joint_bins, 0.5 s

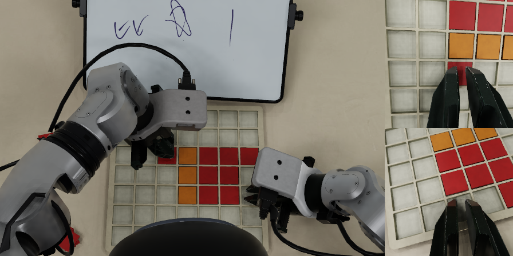R joints -25 -66 37 -13 34 24 39, 253 -101 14, 22 68 -70, 95 -30 1, 8. L joints -75 18 -57 42 -4 34 -74, 319 11 24, -13 -38 -92, -99 2 13, 8. Camera -4 7 864, 39 -3 -92, -4 -100 2

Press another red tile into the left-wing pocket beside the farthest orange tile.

128 128 128 128 128 128 128 25 128 127 129 131 127 125 128 28
